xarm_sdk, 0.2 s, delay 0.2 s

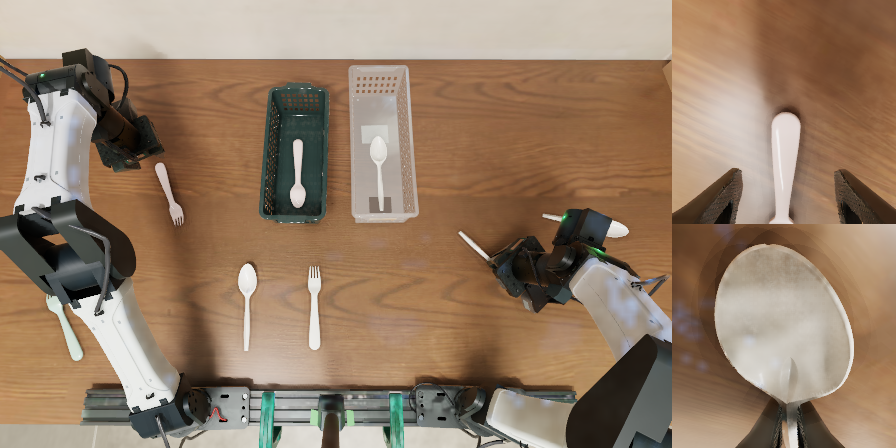R 268 -328 14, 25 22 -94, -65 76 1, 9. L 477 379 62, 4 1 -100, 45 -89 1, 51. Camera 147 -6 750, 27 0 -96, 0 -100 0
right.set_servo_cartesian([268.1, -328.2, 14.1, 179.5, 19.4, -139.3])
right.set_gripper_position(86)
left.set_servo_cartesian([476.6, 379.1, 61.9, 179.6, -2.4, 26.6])
left.set_gripper_position(469)

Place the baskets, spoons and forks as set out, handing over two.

right.set_servo_cartesian([270.5, -329.1, 27.5, 180.3, 19.8, -139.0])
right.set_gripper_position(4)
left.set_servo_cartesian([465.1, 374.9, -2.2, 180.3, 3.3, 24.6])
left.set_gripper_position(474)
